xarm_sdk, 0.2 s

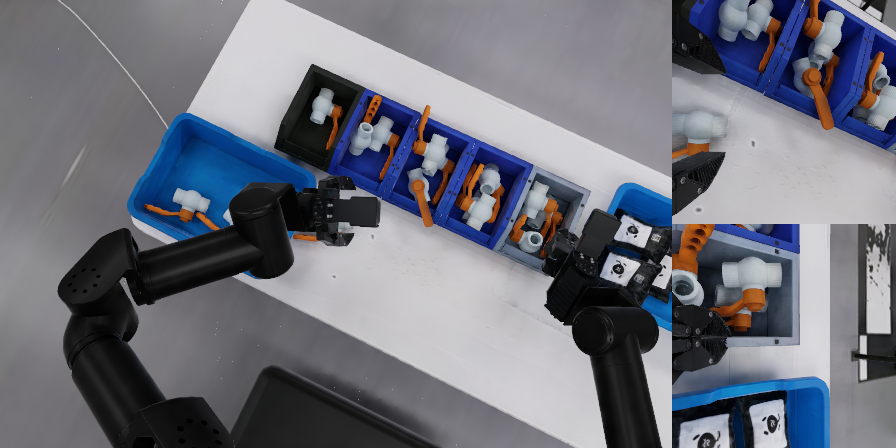R 621 -171 70, 58 1 -82, 2 -100 0, 3. L 474 226 86, 34 -28 -90, -89 -40 -21, 84. Camera 210 125 1410, 17 8 -98, 45 -89 0
right.set_servo_cartesian([620.7, -171.0, 69.9, 180.0, -35.1, 1.1])
right.set_gripper_position(22)
left.set_servo_cartesian([474.4, 226.1, 86.4, -166.9, -22.9, -70.9])
left.set_gripper_position(662)

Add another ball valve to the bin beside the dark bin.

right.set_servo_cartesian([619.3, -171.3, 68.0, 179.9, -34.9, 1.2])
right.set_gripper_position(0)
left.set_servo_cartesian([469.2, 227.1, 86.2, -168.7, -22.7, -72.1])
left.set_gripper_position(668)
